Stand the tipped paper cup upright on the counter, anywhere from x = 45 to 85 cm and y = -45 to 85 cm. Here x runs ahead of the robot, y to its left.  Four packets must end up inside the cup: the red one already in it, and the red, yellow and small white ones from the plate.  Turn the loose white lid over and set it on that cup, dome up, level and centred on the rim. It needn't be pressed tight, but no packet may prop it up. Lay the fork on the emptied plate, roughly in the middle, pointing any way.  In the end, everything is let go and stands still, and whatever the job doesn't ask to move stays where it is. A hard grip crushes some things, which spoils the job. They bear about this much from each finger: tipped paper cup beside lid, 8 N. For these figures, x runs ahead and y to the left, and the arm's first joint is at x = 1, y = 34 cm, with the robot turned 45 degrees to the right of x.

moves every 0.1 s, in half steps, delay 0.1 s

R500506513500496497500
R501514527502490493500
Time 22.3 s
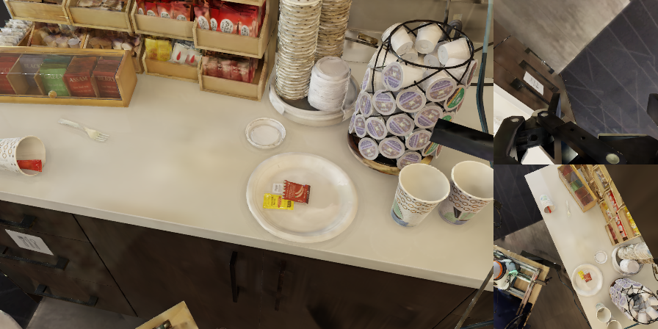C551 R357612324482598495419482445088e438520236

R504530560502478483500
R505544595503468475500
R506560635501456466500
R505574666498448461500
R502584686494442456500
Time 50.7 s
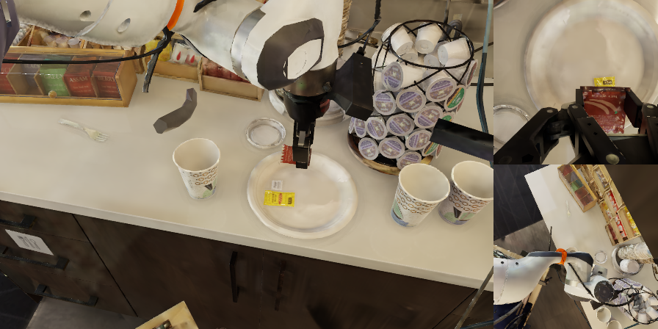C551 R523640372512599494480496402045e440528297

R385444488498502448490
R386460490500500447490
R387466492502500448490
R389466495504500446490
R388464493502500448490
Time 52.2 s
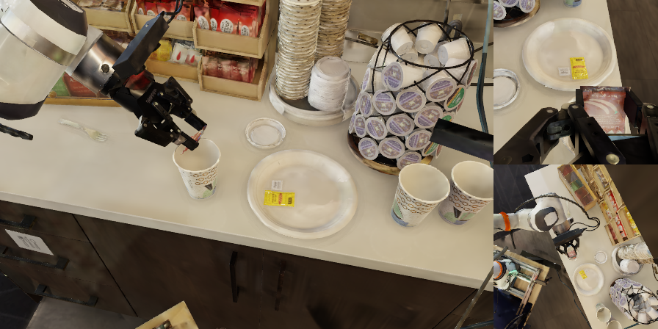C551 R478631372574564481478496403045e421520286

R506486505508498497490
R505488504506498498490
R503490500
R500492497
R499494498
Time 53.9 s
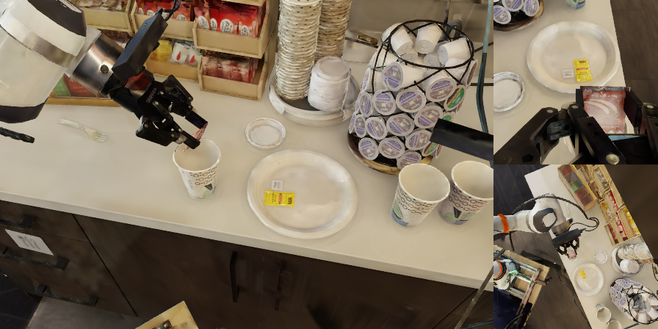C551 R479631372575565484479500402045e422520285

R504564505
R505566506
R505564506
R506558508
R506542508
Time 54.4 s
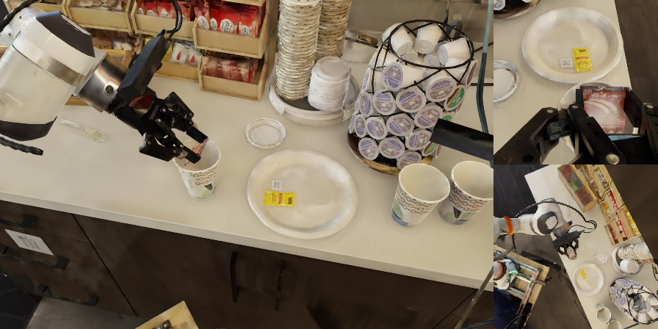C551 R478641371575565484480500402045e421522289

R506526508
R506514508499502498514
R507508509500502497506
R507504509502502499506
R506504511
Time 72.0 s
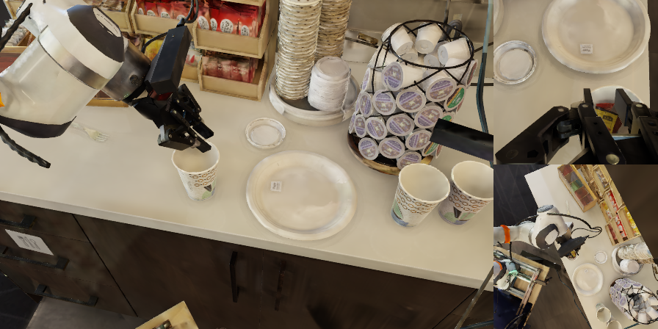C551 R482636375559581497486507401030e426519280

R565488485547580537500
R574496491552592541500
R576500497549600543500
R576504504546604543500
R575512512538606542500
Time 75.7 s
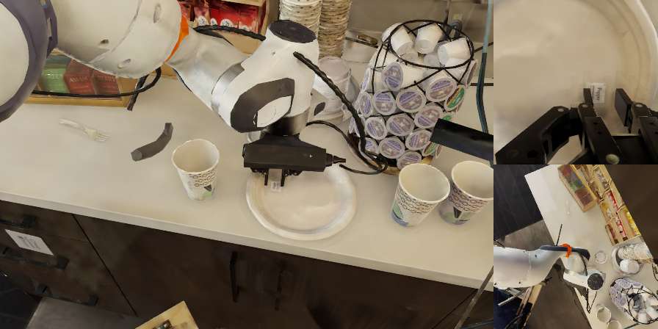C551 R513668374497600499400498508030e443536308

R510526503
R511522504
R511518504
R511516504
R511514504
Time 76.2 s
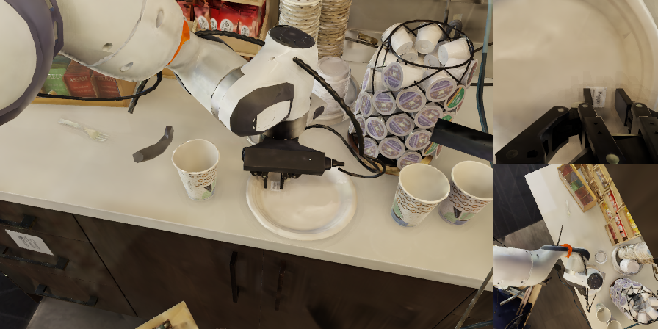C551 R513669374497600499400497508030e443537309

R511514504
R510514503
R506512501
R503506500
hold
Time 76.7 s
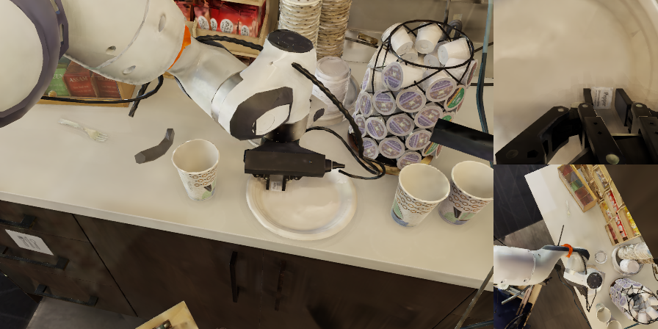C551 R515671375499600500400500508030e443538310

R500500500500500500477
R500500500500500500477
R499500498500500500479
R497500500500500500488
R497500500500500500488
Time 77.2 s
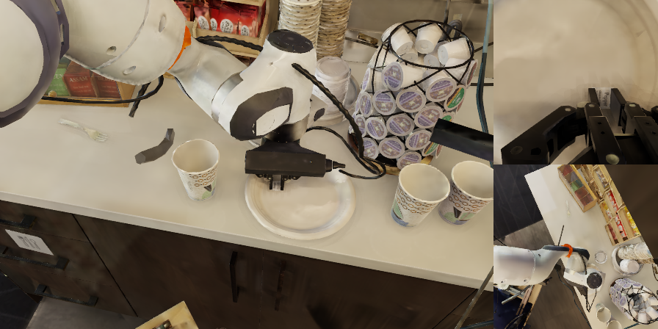C551 R515671375500600500400500508019e443537309

R497500500500500500488
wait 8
R497484500
R499468498
R499424498
R498380497
R491336492
R483306488
R450322481
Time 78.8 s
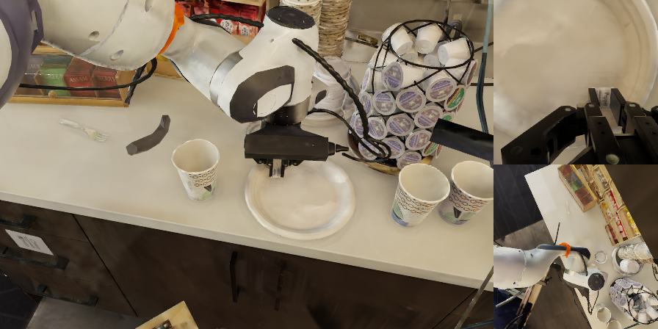C551 R514656377500600501400500506019e440532303

R420348479
R374400471494504499490
R339440466494504499490
R330472460494504499490
R334486459
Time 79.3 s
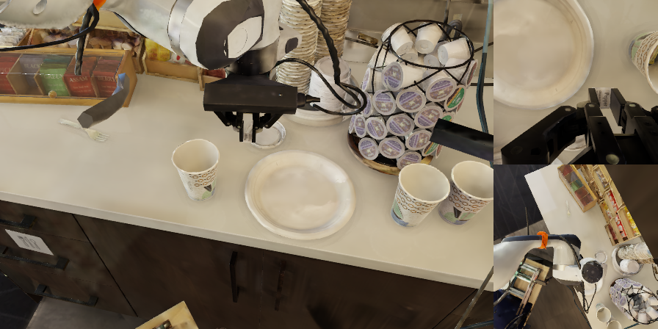C551 R493637378499600500400499506019e433522288

R379494462
R423498466501504494490
R468496472501504494490
R494494476501506494490
R505488481501504494490
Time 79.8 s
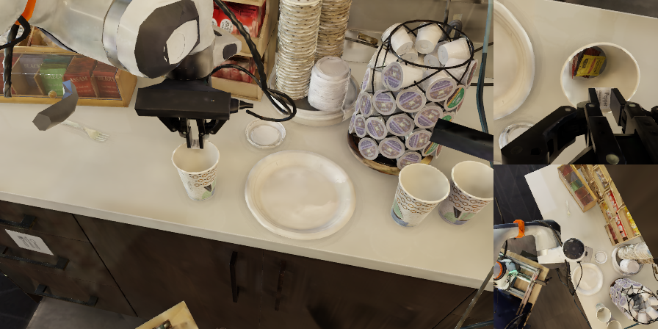C551 R475639375497600499400498506019e429519280

R509486485501504494490
R510486487501504494490
R510486487501504494490
R507486487
R505490491
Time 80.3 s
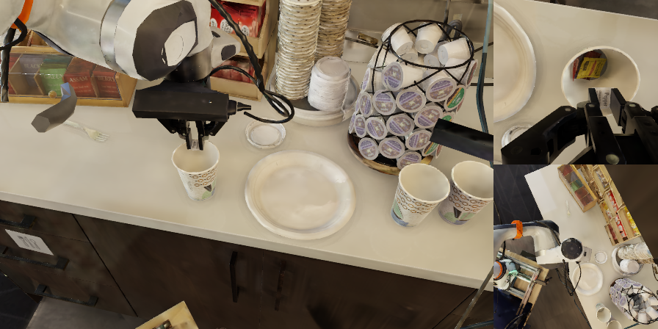C551 R476638374499600500400499508019e429518279

R504494492
R503500498
R503502500
R501504502
R502504503
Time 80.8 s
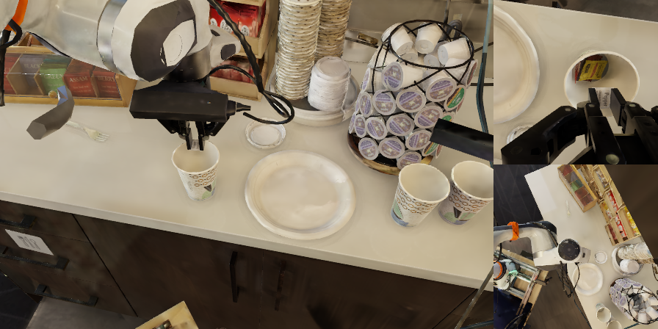C551 R476637373500600500400500508019e430518277

R502504503
R502502503
R502502503
R502502503
R502502503
R502502503
R497516502
R491528502
R490544500
R487554500
R488560501
R490562503
R490558503
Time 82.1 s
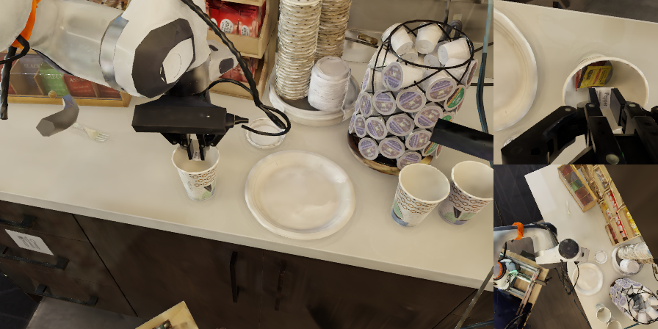C551 R476646372502600499400502508019e429519281

R489554506
R489536506
R489520506
R489508506502498506514
R486502505502498506505
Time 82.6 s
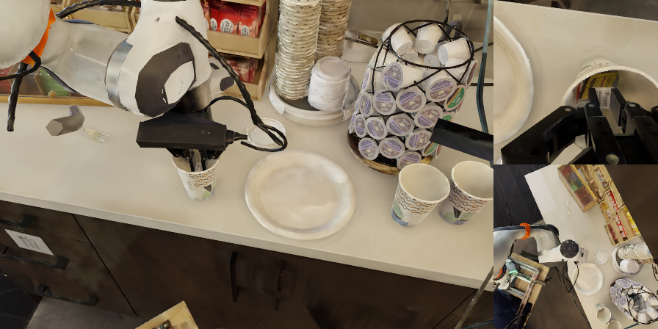C551 R476652372502600499400502509019e429521286

R488500507502498506505
R489500506
R492500503
hold
hold
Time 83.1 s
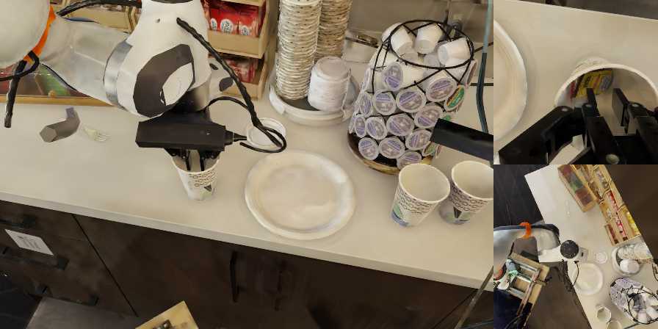C551 R474652373500600500400500508024e429521286

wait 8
R502484499
R502468499
R500444500
R500424497
R488418501502496499508
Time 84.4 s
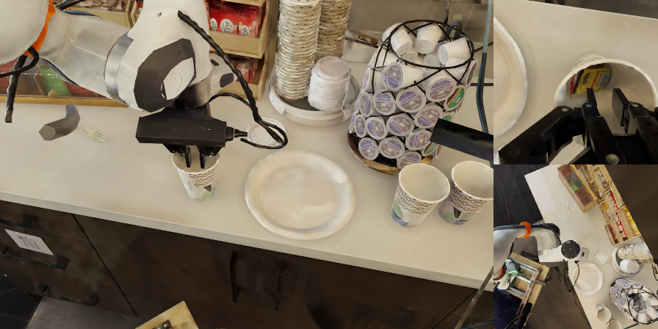C551 R474649374499600500400499508024e429520284

R480422503500490497508
R443454521500476497506
R412484540499464496500
R375512561499448496500
R356528576498438494500
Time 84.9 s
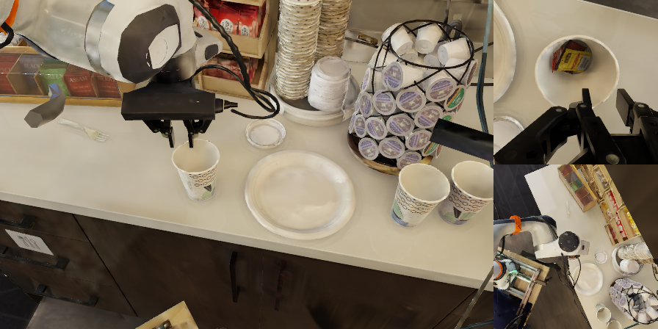C551 R463641379498600501400498493033e427519282

R351538588498432494500
R354544598499430496500
R356548604502430496500
R357548609502430496500
R355548610503430498500
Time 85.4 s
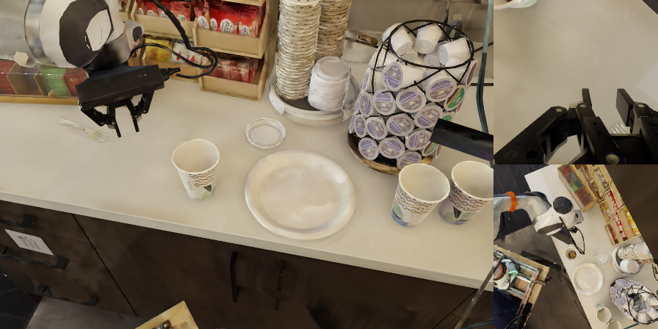C551 R433647394499600499413499450033e421523292

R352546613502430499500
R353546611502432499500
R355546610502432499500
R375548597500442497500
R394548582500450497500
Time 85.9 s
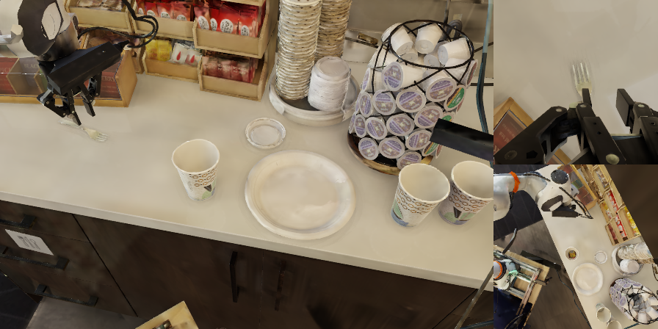C551 R404655411499600500442499418033e413531306

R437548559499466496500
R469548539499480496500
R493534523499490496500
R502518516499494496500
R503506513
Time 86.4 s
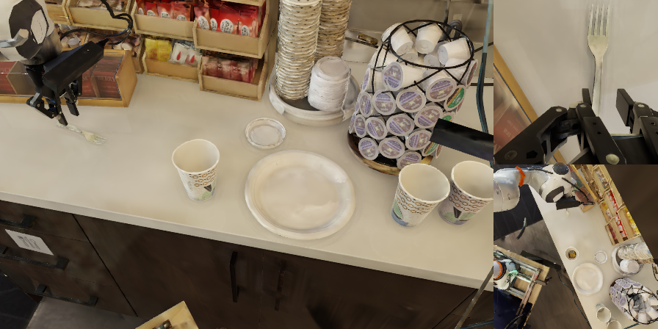C551 R396663417498600499454498411033e410539314

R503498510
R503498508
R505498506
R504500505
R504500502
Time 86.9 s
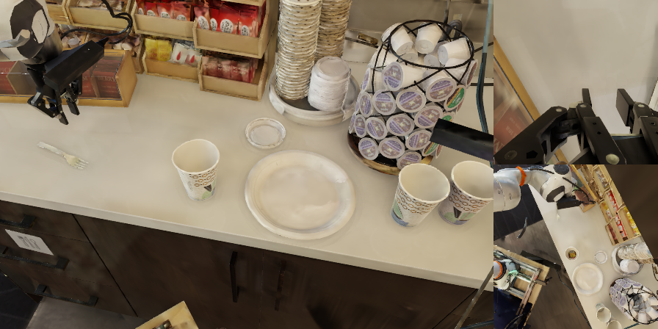C551 R396662418498600499455499411033e410539315

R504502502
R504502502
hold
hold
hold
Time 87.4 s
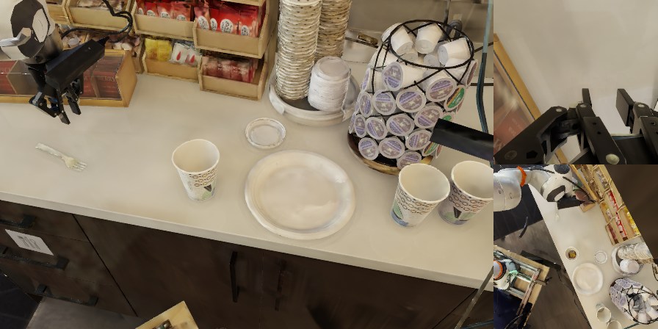C551 R396663418500600499455499410033e409540315

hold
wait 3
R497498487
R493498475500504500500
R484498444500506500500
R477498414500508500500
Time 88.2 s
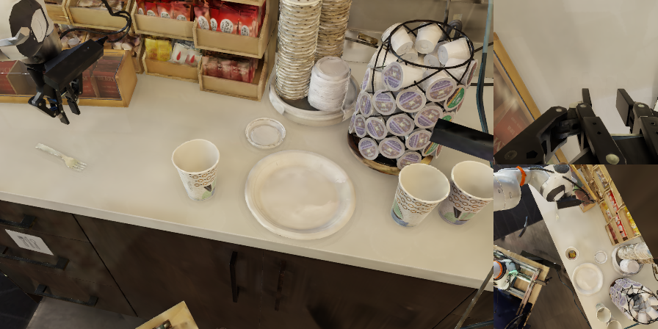C551 R395663418500600499455499411033e409539314

R473494390503508500500
R471488378506510501500
R478484390506508501500
R488482406506508501500
R498482436506506501500
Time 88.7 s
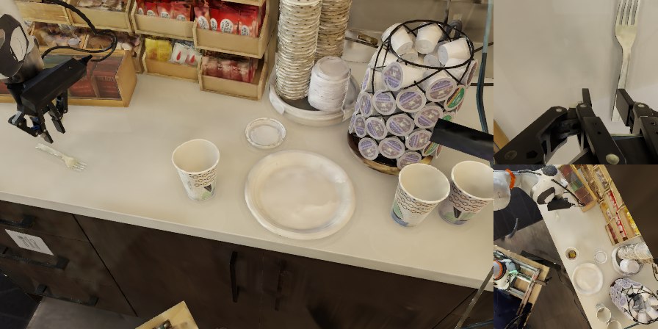C551 R389664402501600498451498413032e407534308

R504486456506504501500
R506488472
R507490479
R505490484
R503490485
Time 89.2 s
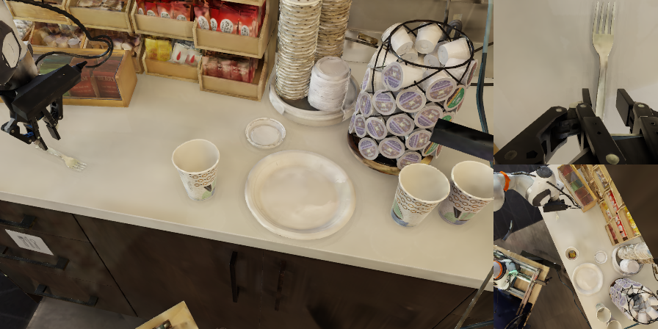C551 R390664399501600498450499413033e408531304

R502492483
R502494486
R500496490
R499498496
hold
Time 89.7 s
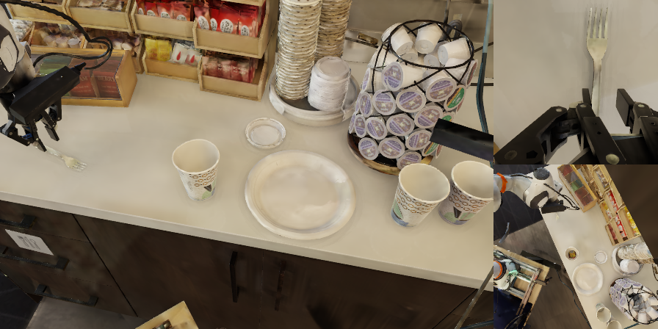C551 R390662397500600500450500414033e409529302

R500504503
R499504506
R499504506
R499504506
R499504506
R499504506
R499504506
R499504506
R505518504498498501500
R511532501498494501500
R511542501
R511546501498494501500
R508544501
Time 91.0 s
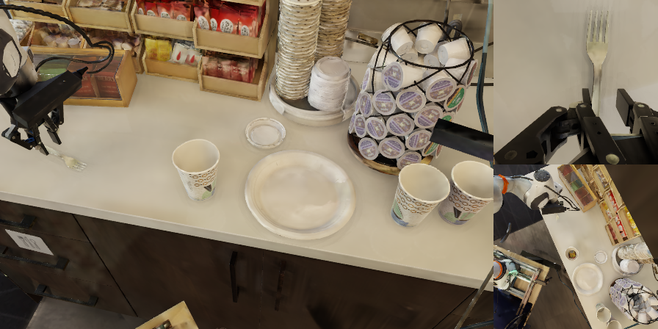C551 R391666396501600500450500413033e408530303

R506540501
R503526500
R501514502
R501504502
hold
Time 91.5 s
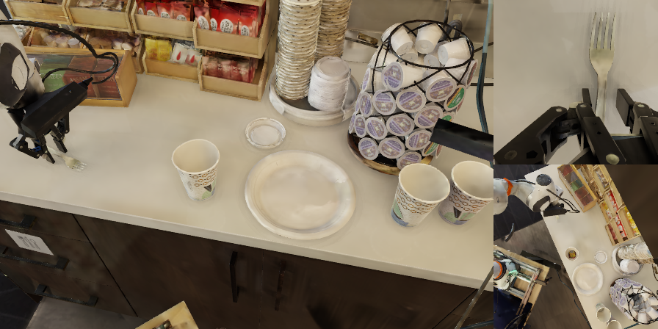C551 R392671396502600499451500413033e407533306

R501498502500496503467
R501500502500496503467
R500500503500498503470
R498500501500498503481
R496500501500500503490
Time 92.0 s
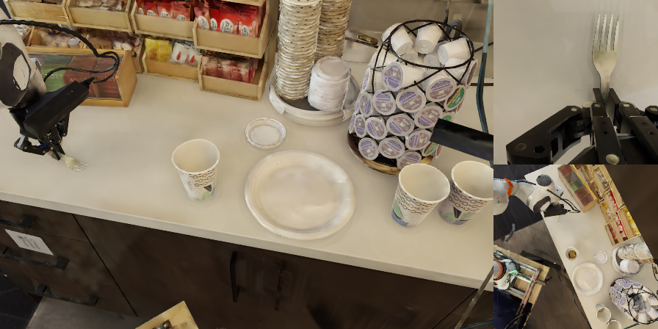C551 R392671396501600500452500412010e408533306

R494500499500500503490
R494500499500500503490
R494500499
hold
hold
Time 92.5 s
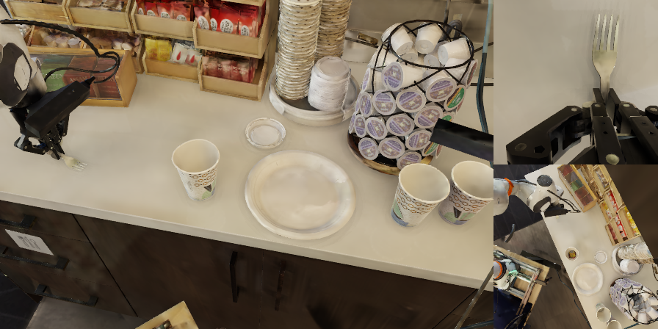C551 R392671397500600499453500412010e408532306

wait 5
R502484499
R502466499
R502424499
R503382498
R511340491
R525314486
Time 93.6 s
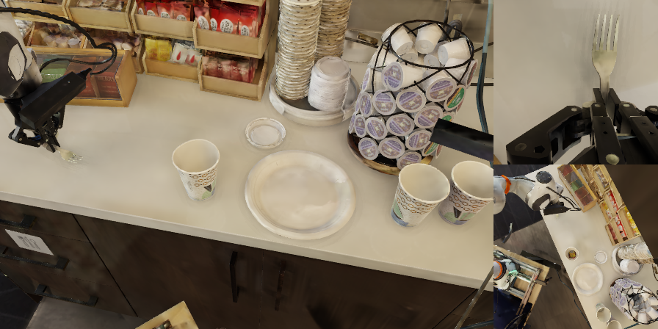C551 R390661398499600500453499412010e410529301

R560330476
R592358469
R639408458498500494490
R673448449498500494490
R693480439498500494490
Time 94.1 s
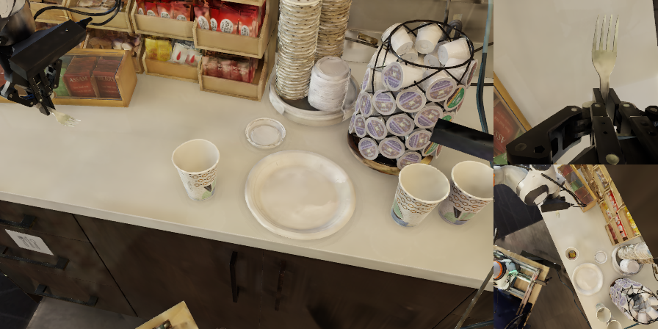C551 R405636397497600501452499412010e416522289

R701492433498498494490
R698494432498498494490
R693492436501498494490
R690492438
R689492440
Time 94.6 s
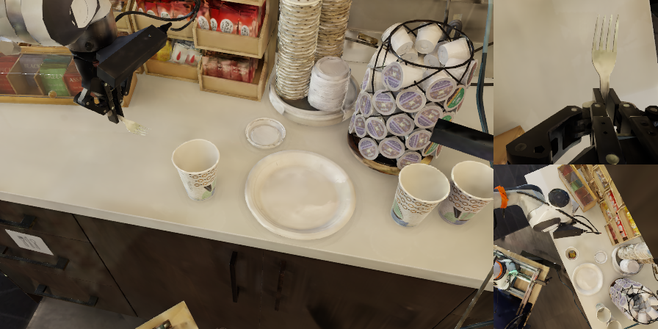C551 R443636389498600500451499413010e424519283

R688492442
R687494444
R686494446
R687496454
R687496461
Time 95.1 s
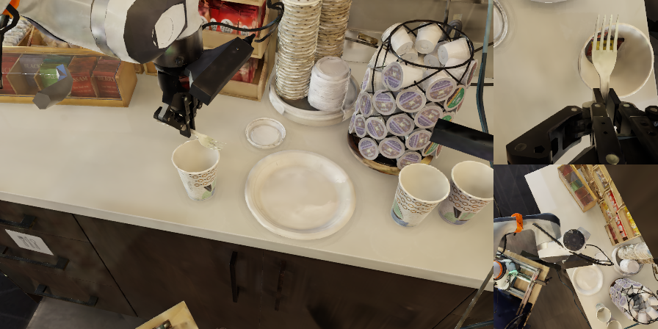C551 R478636378499600501452500412010e430520282

R691500468
R689510472
R686518475
R655544481494498499490
R626566486492498499490
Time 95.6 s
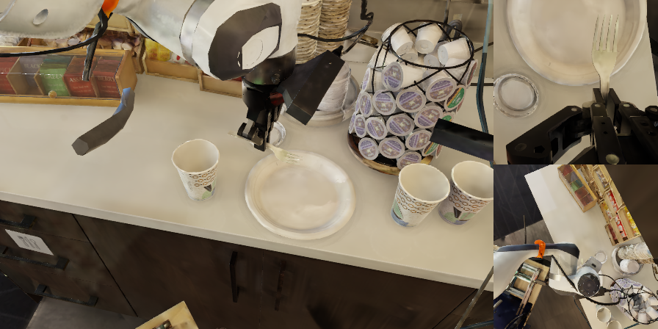C551 R512637370500600503452503412010e437523289

R578604495493498501490
R546632504494500499490
R526630510
R516618511
R511586511
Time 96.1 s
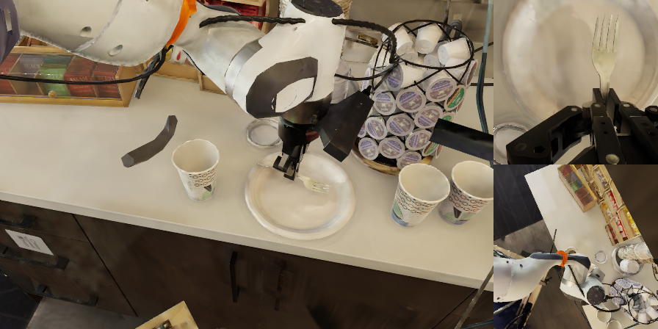C551 R521658369499600500452500412010e443531301

R512556509
R512534509
R512524509
R510522510
R509524508
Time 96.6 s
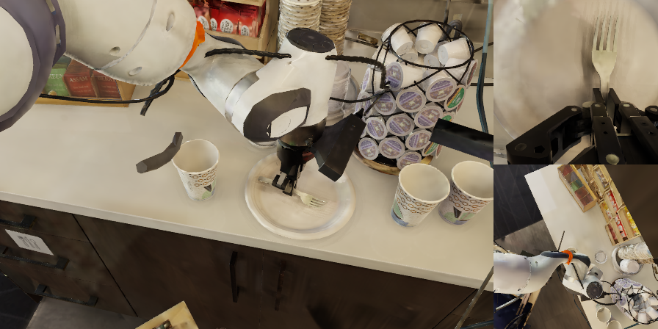C551 R521668369499600500452499412010e445536307

R509518508
R511510507
R509502508
R509498508
R508498507500500500516
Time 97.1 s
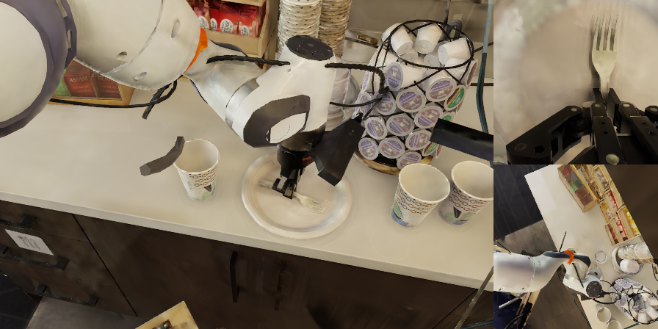C551 R522670369500600500452500412010e446538308

R505500504500500500516
R501502502500500500516
R500502500500500500507
hold
hold
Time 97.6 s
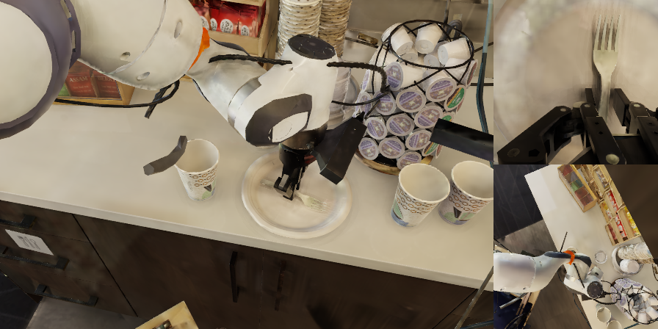C551 R522670370500600500452500412026e446538308

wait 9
R499484498
R499468498
R499440498
R496414495
R491388502496518495500
R486370508494534489500
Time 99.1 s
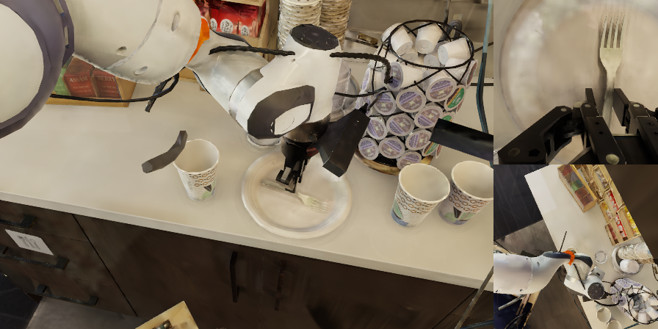C551 R524663372501600502451503413026e444536307

R477382526495562481500
R471404541499584476500
R471436548504600469500
R474462551507608467500
R482478555513612462500
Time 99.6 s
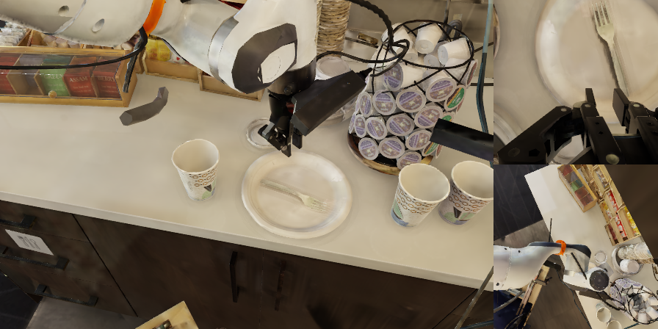C551 R520646382515599501417513446026e435531304

R489488557518612458500
R495498559524612456500
R501500563528610455500
R506498566534608453500
R508494569538606451500
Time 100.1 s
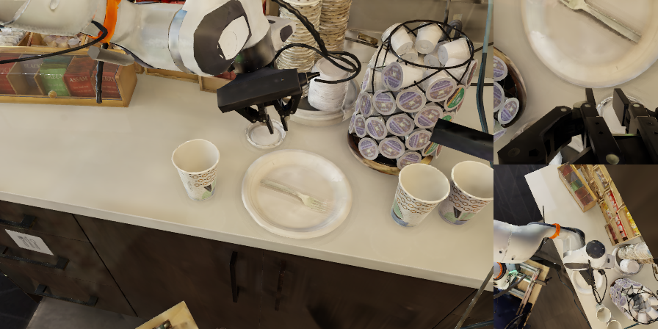C551 R515645394535594499407535515026e423536311

R508492572544604448500
R508490575548600448500
R507490578555598447500
R505490582561594448500
R507492583567592446500
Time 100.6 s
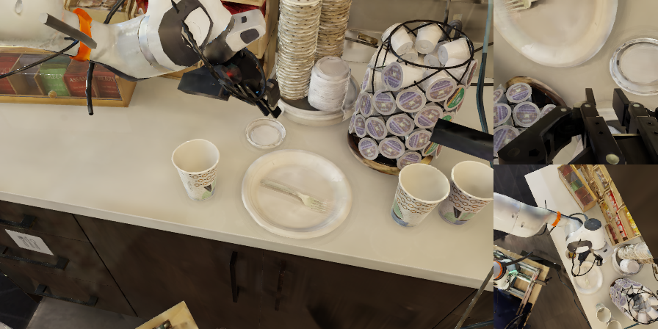C551 R513646406556583496447539576026e408550322

R505494585569588446500
R503502579568578447500
R501508573563570451500
R502528554548552460500
R503544540534536471500
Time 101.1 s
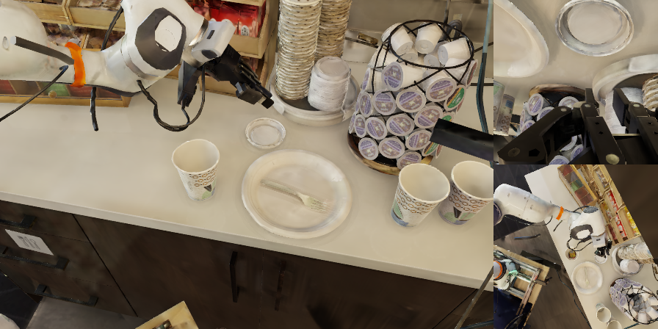C551 R511651419573568496497509600026e396571331

R507546525520522480500
R507538515510512487500
R507514512505508491500
R505496514505504494500
R501484514505504496500
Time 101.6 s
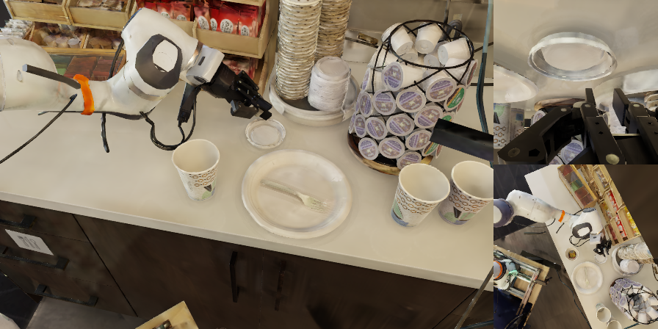C551 R512661420578562494506502600026e393584334

R501480514
R500478513
R499480511
R498482507
R498490504
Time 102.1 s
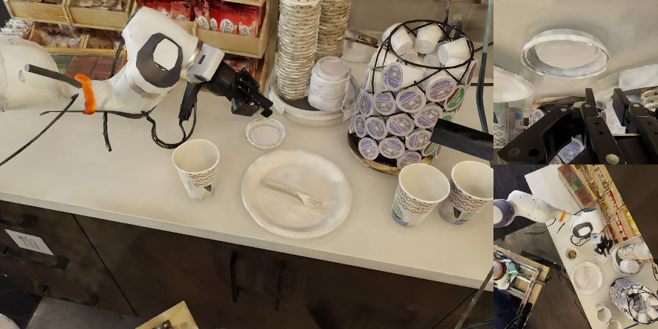C551 R512659422578562495506500600026e394584334

R497494500
hold
hold
hold
hold
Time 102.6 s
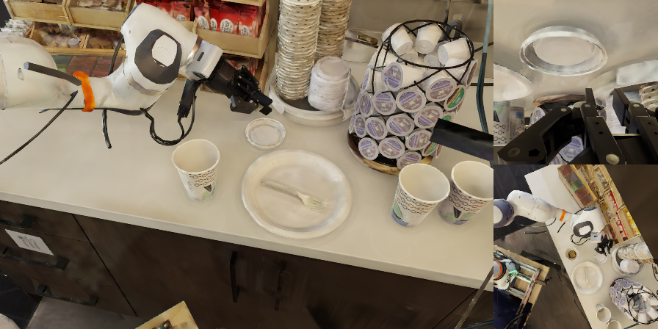C551 R512658422578562494508500600026e394585334

R501512502
R502524503
R501534504
R502544506
R502546506
R503544508
R503538508
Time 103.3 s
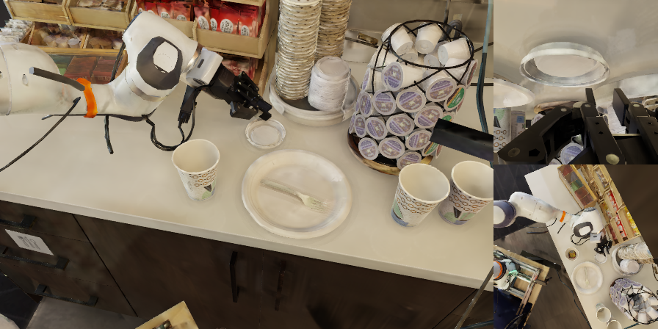C551 R512664421579561493508501600026e394587334

R502536509
R502526509
R502520509
R502514509
R502510509
